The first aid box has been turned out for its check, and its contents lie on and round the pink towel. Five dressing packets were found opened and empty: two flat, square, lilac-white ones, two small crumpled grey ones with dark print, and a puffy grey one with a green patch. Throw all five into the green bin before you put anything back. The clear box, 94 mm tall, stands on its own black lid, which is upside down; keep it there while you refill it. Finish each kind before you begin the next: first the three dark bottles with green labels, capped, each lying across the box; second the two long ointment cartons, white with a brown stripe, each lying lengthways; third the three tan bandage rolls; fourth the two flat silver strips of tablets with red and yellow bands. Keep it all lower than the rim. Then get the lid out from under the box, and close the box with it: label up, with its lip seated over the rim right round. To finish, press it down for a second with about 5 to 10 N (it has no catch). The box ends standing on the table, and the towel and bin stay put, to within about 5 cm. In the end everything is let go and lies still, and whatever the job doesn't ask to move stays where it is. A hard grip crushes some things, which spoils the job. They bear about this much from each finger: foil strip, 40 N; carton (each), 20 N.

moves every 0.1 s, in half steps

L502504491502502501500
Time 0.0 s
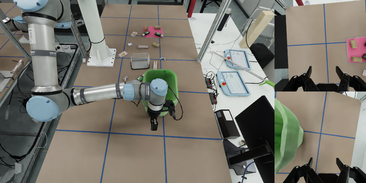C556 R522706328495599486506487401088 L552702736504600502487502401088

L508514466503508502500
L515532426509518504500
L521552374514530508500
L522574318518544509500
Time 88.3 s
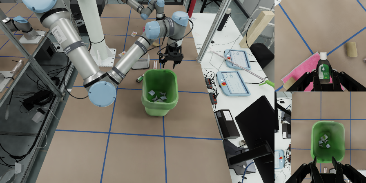C556 R551669406500600500400500507061 L565745614504600492436497424040

L381482179489560532490
L399482246491548526490
L420484309493536520490
L367460233487550528490
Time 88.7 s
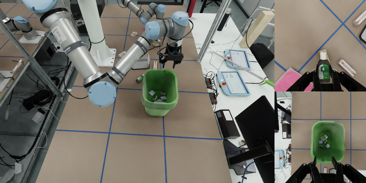C556 R551669406500600500400500507061 L554743583492599489422487438040

L389466289489540522490
L314432186482560534490
L345440249485550527490
L377452310487538521490
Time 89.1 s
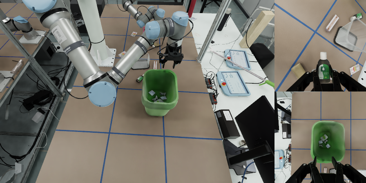C556 R551669406500600500400500507061 L537737552478597486414474456040

L324420263484548525490
L360434320487538521490
L303398265481550529490
L342416319486540522490
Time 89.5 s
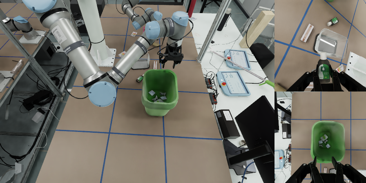C556 R551669406500600500400500507061 L519728528467593486410464474040

L321398308482542524490
L366422362487532518490
L381428382488526516490
L418450422492518511490
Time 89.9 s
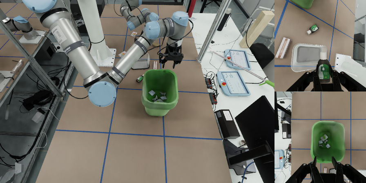C556 R551669406500600500400500507061 L502718510457589486411456489040

L447468451495512506490
L469482472496506505490
L483490485
L490496493
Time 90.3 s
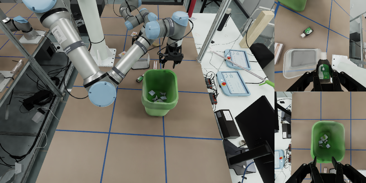C556 R551669406500600500400500507061 L497716506455588486412453493040

L494498495
L495498496
hold
hold
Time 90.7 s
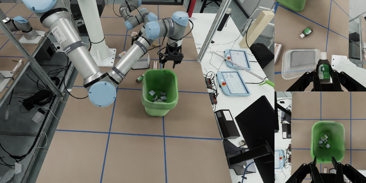C556 R551669406500600500400500507061 L496715505454588485412453493040

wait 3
L502514501
L502526501
L502536501
L502546501
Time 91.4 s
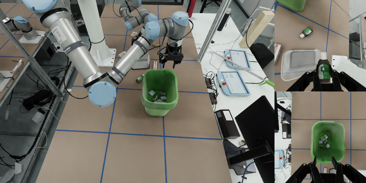C556 R551669406500600500400500507061 L496717505454588485412453494040

L500552503
L500548503
L500550503
L500550503
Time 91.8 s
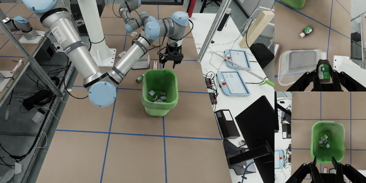C556 R551669406500600500400500507061 L496722504454588485412453494040

L500552503
L500552503
L500554503
L500550503
